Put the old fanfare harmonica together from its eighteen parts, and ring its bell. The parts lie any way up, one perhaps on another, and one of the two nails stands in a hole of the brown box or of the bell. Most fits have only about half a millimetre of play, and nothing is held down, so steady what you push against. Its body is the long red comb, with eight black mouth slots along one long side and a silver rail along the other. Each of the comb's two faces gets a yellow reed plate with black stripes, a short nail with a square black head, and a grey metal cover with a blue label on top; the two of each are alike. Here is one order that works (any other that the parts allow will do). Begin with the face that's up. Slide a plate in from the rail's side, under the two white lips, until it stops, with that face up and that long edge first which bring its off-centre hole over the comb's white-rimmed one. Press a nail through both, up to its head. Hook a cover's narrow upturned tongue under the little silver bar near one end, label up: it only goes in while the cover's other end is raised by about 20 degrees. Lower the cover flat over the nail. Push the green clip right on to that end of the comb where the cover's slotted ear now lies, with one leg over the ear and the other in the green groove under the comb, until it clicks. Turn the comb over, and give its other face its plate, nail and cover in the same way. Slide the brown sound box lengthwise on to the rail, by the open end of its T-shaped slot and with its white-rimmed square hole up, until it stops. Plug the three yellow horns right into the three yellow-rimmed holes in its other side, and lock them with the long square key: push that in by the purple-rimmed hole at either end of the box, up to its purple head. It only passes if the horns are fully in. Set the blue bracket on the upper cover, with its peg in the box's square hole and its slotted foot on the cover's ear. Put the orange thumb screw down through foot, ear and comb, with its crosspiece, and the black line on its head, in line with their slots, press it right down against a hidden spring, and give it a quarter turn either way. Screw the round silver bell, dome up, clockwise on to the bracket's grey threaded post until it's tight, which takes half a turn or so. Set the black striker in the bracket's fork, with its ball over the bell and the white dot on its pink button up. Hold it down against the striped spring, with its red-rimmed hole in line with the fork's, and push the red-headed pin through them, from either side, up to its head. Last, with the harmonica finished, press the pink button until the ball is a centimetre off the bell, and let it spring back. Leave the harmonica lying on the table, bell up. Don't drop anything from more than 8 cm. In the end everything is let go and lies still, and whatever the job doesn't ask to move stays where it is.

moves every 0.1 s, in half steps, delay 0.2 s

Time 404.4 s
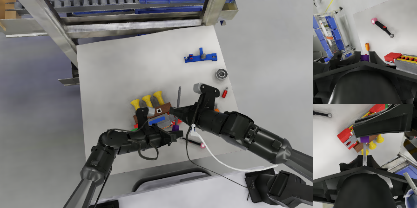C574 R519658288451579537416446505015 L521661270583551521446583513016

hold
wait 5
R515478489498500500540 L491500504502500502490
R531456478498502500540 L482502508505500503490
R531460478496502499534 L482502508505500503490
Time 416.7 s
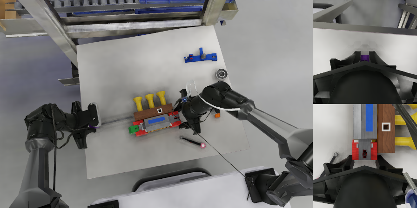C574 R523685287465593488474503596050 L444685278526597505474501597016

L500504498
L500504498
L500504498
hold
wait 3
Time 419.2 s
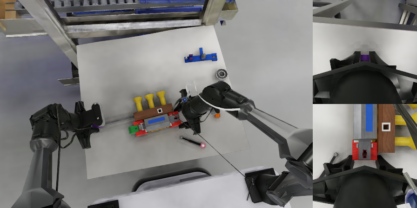C574 R523685287465593488474503596050 L447685278525597505473502596016

L517498508
L515498507
L515498507
L515500507
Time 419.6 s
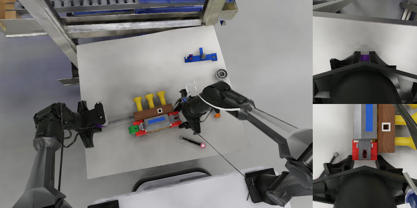C574 R523685287465593488474503596050 L450685279525597505473502596016

L517500508
L513500507
L507500506
L503500503
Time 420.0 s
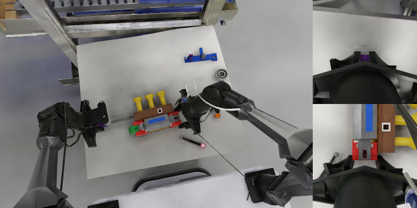C574 R523685287465593488473503596050 L452685279525597505473502596016

L503500503
L503500503
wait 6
L509500508502500498490
L516498514
L527498518
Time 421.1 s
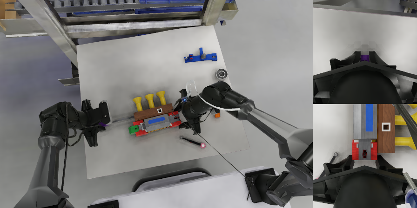C574 R523685287465593488473503596050 L453685280525597505473502596016

L531498519504500501490
L526498514
L524498511
L525498509
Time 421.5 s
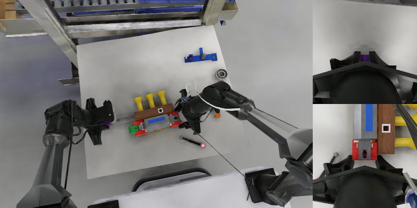C574 R523685287465593488474503596050 L457686281525597505474501597016

L525498509
L525498507500498500490
L525498505
L523498505
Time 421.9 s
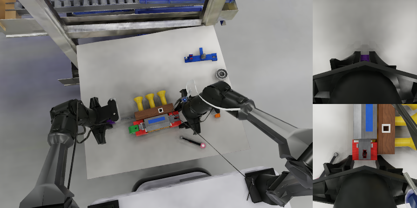C574 R523685287465593487474503597050 L460686282525597506474501597016

L522498505
L515498505
L511498504
L507498504
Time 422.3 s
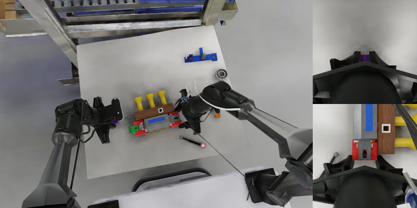C574 R523685287465593487474503597050 L462685282525597506473501596016

L505498503
L505498503
L505498503
L503498503
hold
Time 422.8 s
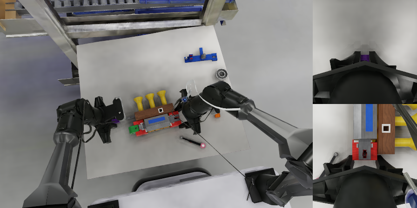C574 R523685287465593487474503596050 L463685283525597506473501596016

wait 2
L506498501
L511496504500498498490
L517498506
L519498506500500500490
L527498508
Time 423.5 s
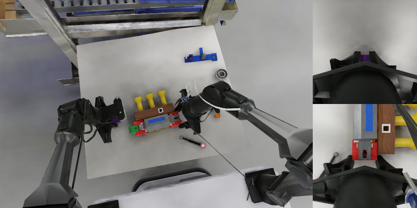C574 R523685287465593487474503596050 L464685283525597505473501596016

L535498509
L547500512
R495500497 L557500512
R493500496 L557500512
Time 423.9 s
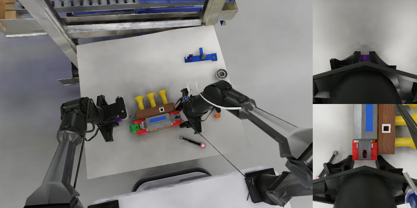C574 R525685288465593488474503597050 L465685284523597506473501596016

R489500494 L561498511
R484500490 L564498507502500492490
R482500490 L566498506500498490490
R480500490 L568498506500498490490
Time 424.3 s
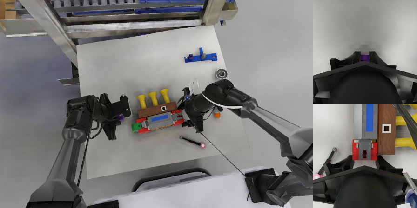C574 R526685289467593488474503597050 L466685285520598505474500597016

R478500487 L572498507501500488490
R474500486499500506490 L574500508501500488490
R472500486499500506490 L576498508501500488490
R470500485499500506490 L574498506501498486490
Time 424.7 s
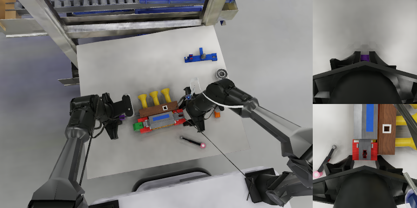C574 R528685289467594488474503597050 L468685286519598505474500597016

R468500485498500508490 L573498505501498486490
R467500483498500508490 L571498503501498486490
R467500483498500508490 L569498502501498486490
R467500483498500508490 L569498504501498486490
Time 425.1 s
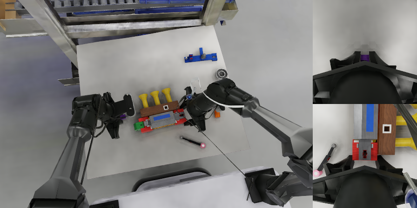C574 R528685290468594488474503597050 L468685286518598505474500597016

R465500482498500508490 L569498504501500486490
R465500482498500508490 L569498504501498486490
R465500482498500508490 L567498504501498486490
R465500482498500508490 L567498504501498486490
R465500482498500508490 L569498504501498486490
R465500482498500508490 L569498502501498486490
R465500482498500508490 L567498502501498484490
R465500482498500508490 L567498504501498484490
R465500482498500508490 L567498504501500486490
R465500482498500508490 L500500500500500500490
R465500482498500508490
R465500482498500508490 L508500500
R465500482498500508490 L508500502
R474500488499500506490 L507500504
R481500492499500504490 L510500502
R483500492 L510500502
R489500496 L506500501
R492498498500500502490 L502500500
R498498500 L500500498
hold
L496500499
L493500496
L491500496
L487500495
L487500495
